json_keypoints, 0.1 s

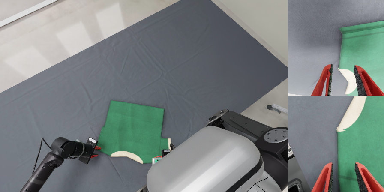R 151 35 45, 35 53 -77, 84 -54 1, 28. L 358 248 57, -22 -23 -95, 53 -84 9, 27. Camera 218 67 926, 27 -19 -94, -58 -82 0
{"right": {"points": [108.8, -29.0, 137.8, 130.8, 47.9, 45.2, 170.8, 22.2, 45.7]}, "left": {"points": [384.5, 276.5, 170.9, 370.8, 228.5, 59.3, 345.8, 268.3, 55.2]}}

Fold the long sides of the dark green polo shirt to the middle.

{"right": {"points": [109.6, -26.3, 138.2, 131.2, 51.5, 46.4, 170.8, 26.5, 46.4]}, "left": {"points": [383.0, 273.5, 169.1, 369.5, 225.6, 57.4, 344.9, 265.0, 53.2]}}
